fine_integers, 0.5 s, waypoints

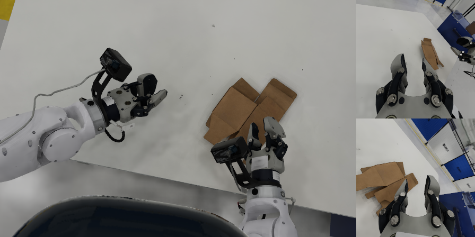R 421 -174 140, 97 7 -24, 22 -70 68, 41. L 474 61 128, 56 -77 -29, -64 -63 45, 35. Camera 213 -16 1065, 21 3 -98, 13 -99 0
42099,-17357,13997,19871,9038,16034,4103,47442,6138,12811,19875,-4612,11437,3478

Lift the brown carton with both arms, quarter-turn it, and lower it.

40043,-7348,9134,17174,12256,13635,3970,48393,-2261,8603,19997,-2113,7251,3396
